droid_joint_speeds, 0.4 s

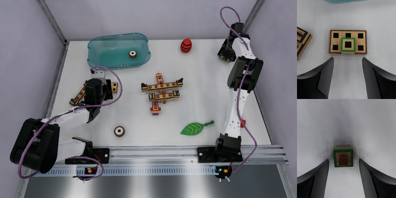R joints -13 150 134 -45 10 18, 571 -454 18, 42 -27 -87, -55 -83 -2, 52. L joints -18 70 21 19 -15 -8, 324 245 79, 88 -1 -48, -1 -100 0, 51. Camera -165 17 872, 48 0 -88, -1 -100 -1

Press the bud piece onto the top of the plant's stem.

[0.01, -0.01, -0.03, 0.02, 0.02, 0.02, 0.79, 0.00, 0.00, 0.00, 0.00, 0.00, 0.00, 0.40]
